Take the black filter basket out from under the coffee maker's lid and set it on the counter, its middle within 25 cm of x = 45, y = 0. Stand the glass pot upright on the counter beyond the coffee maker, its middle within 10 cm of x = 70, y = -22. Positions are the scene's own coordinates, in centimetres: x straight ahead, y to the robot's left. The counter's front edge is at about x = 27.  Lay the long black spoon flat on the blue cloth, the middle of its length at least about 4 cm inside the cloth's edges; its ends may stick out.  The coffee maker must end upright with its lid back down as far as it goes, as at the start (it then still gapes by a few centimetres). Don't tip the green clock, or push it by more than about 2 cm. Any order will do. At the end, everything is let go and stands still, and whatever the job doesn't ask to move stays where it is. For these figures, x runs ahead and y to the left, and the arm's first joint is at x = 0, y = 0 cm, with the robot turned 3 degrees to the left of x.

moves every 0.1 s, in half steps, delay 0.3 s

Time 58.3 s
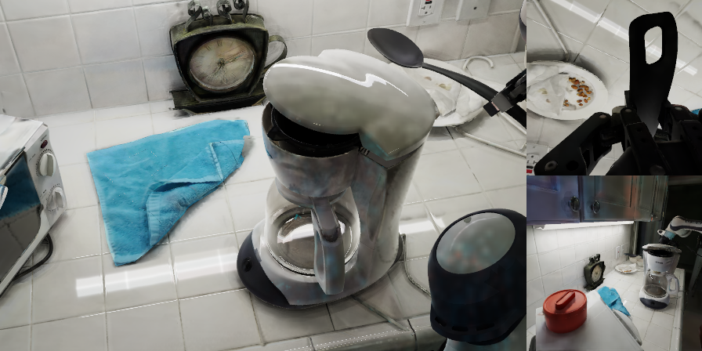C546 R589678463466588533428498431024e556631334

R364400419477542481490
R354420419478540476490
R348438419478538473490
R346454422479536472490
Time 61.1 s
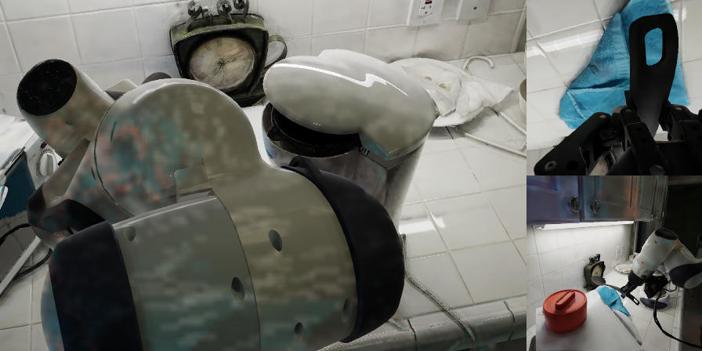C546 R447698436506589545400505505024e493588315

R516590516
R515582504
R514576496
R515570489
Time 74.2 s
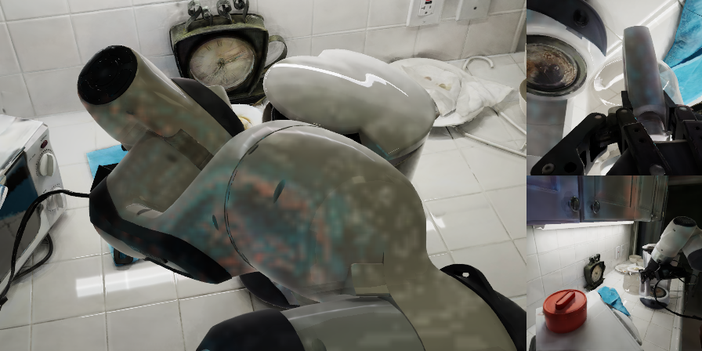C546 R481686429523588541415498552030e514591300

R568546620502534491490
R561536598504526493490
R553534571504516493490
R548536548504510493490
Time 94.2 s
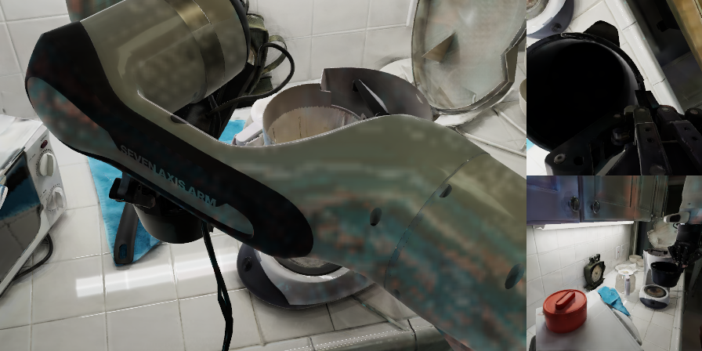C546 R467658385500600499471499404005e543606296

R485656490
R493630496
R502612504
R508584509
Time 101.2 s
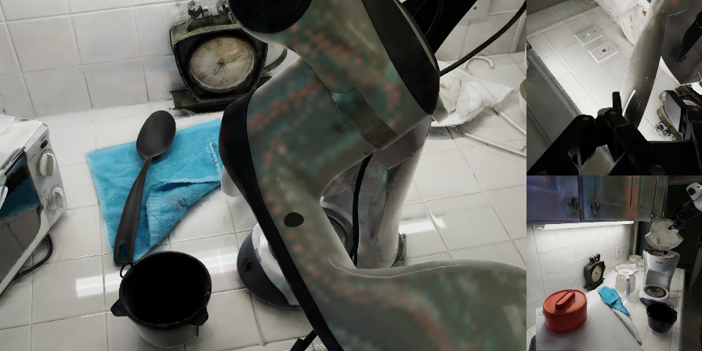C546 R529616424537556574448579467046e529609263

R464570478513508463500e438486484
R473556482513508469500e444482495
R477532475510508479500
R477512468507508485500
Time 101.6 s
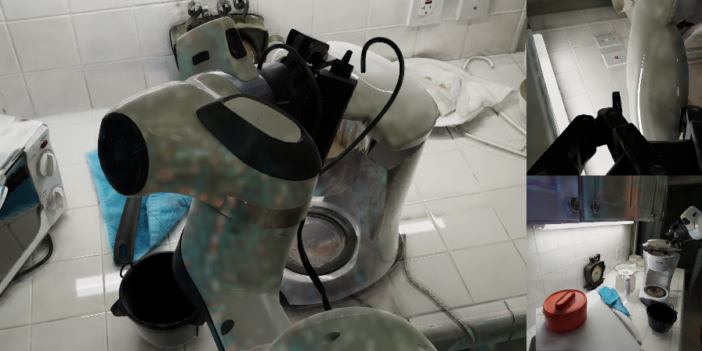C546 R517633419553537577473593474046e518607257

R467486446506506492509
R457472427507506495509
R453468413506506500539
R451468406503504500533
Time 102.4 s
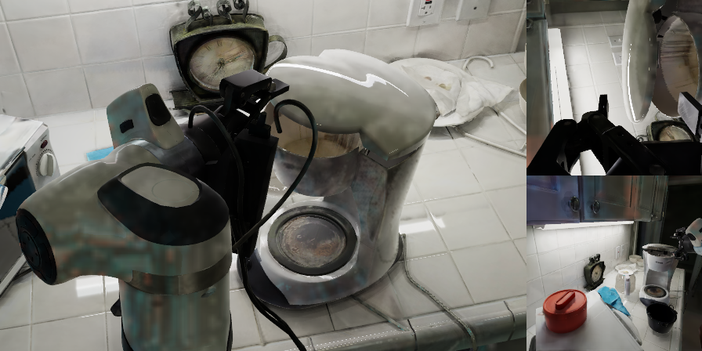C546 R503635408558525577484597481074e513611249

R503502481494504500500
R503502484494504500500
R500498487
R499496492
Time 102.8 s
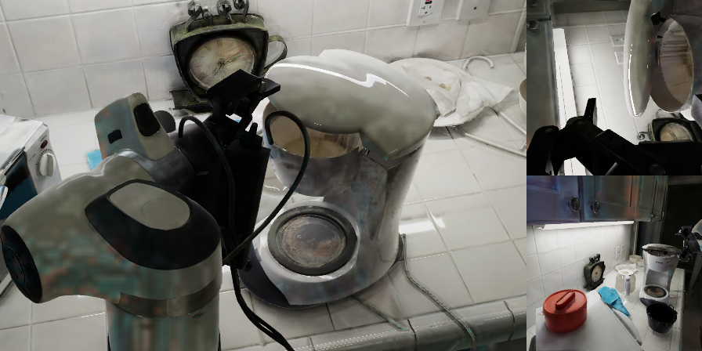C546 R502634405558524577484597481088e514615246

R500496494
hold
hold
hold
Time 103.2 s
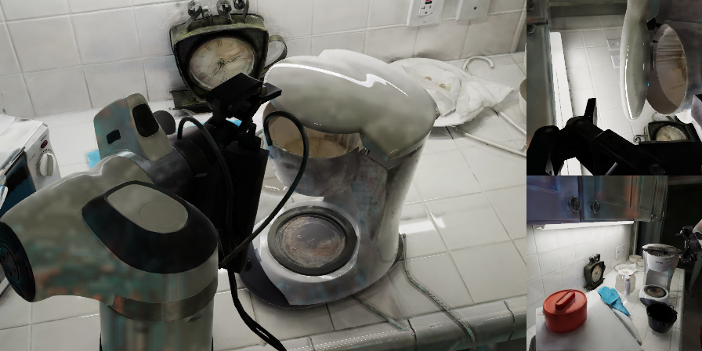C546 R503634403559526576484597480088e516616246

hold
hold
hold
hold
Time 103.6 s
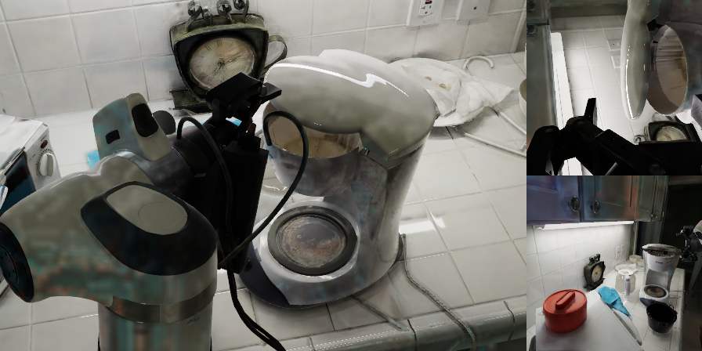C546 R503634403559526576484597480088e516617245

hold
hold
hold
hold
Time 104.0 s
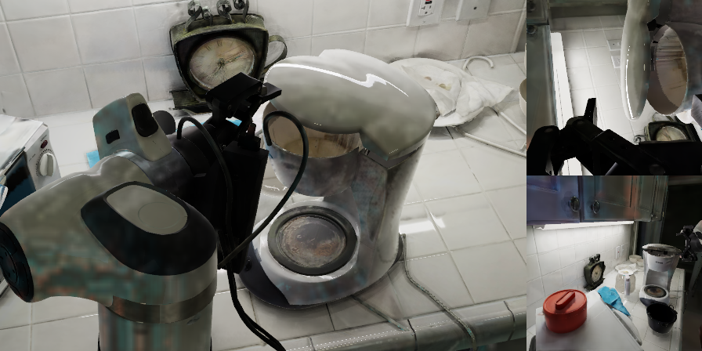C546 R503634403559526576484597480088e516617245

hold
hold
hold
hold
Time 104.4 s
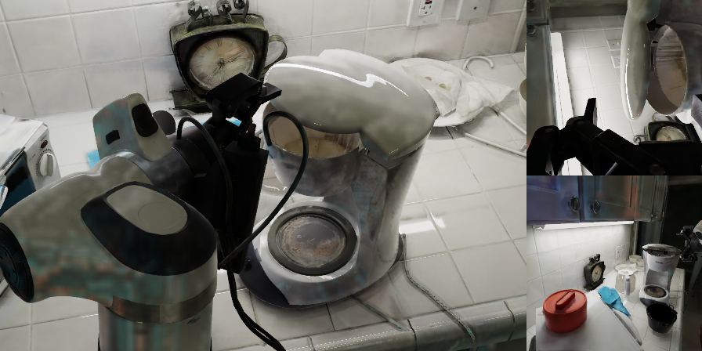C546 R503634403559526576484597480088e516617245

done
